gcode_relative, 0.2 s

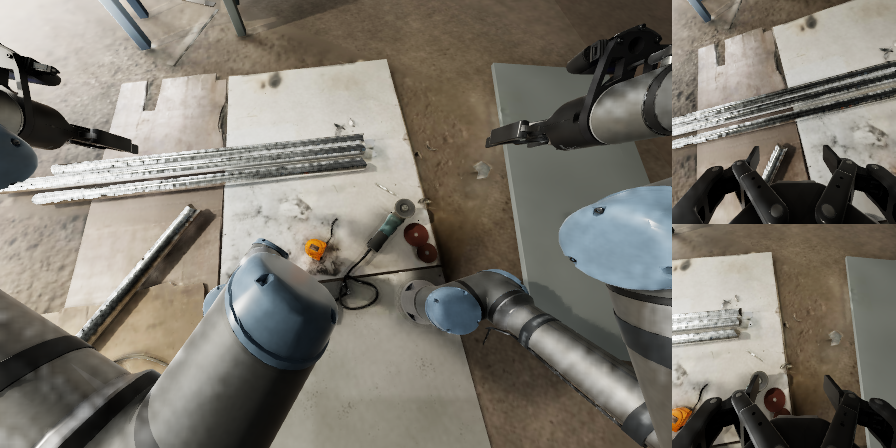R 370 -370 429, 45 -1 -89, -1 -100 1, 88. L 369 524 413, 38 11 -92, -7 -99 -15, 88. Camera 80 2 782, 27 1 -96, 1 -100 -1

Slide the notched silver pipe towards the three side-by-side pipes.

T2 G91 G1 X-23.1 Y58.0 Z-18.4 A1.5 B3.2 C-1.7 S87.6
